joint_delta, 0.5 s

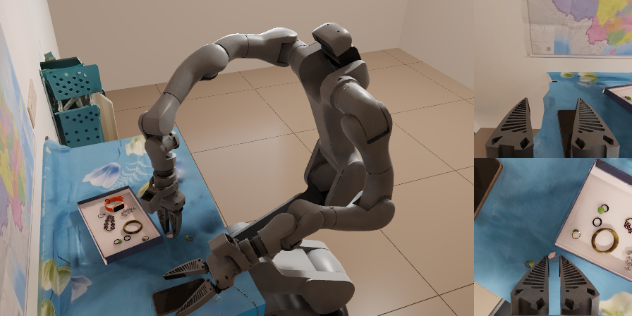R joints 32 7 -135 -51 146 -65 -13, 365 17 15, 0 0 -100, 61 -79 0, 28. L joints 91 5 -17 -136 -7 48 -12, 423 336 96, 93 0 -38, 0 -100 0, 119. Base. Camera 525 1131 1060, -27 -78 -56, -95 33 0

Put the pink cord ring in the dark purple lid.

R500501500501500499500493 B500500500
